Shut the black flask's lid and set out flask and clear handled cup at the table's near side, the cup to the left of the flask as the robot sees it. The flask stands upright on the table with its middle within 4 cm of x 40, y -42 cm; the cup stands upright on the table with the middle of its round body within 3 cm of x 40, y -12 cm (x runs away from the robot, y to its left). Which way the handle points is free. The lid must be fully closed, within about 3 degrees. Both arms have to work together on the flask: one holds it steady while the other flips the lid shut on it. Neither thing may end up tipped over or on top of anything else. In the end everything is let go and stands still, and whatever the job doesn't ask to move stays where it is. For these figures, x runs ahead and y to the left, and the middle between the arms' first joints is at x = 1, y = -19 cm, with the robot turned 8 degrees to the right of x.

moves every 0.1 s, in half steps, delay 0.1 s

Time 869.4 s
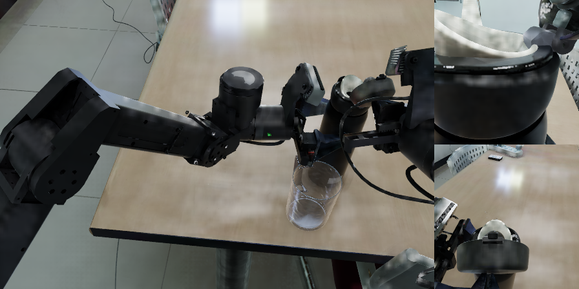C548 R553591352484533593598500517000 L553616365600505505505500400065

R491504562479502495500 L498514502
R491518560481502495500 L498514502
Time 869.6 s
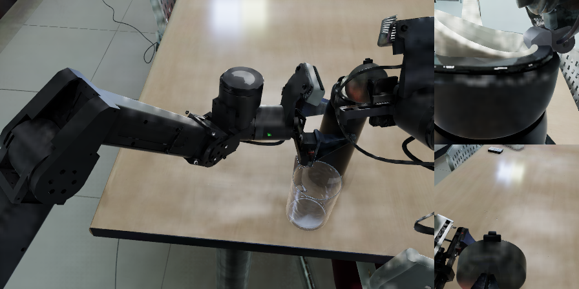C548 R552589358484539591598500517000 L553616365600505505505500400065

R495532545483502496500 L498514502
R497538533485502496500 L498514500
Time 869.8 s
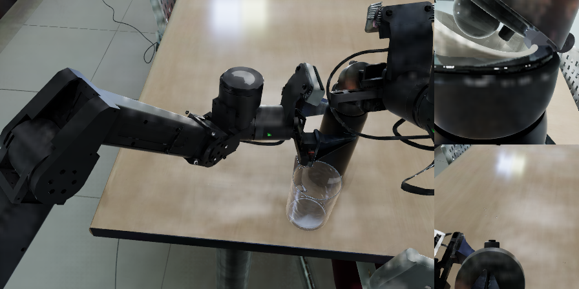C548 R551591364484545588598500517000 L553616365600505505505500400065

R498536516491502497500 L498512502
R501532504 L498514502
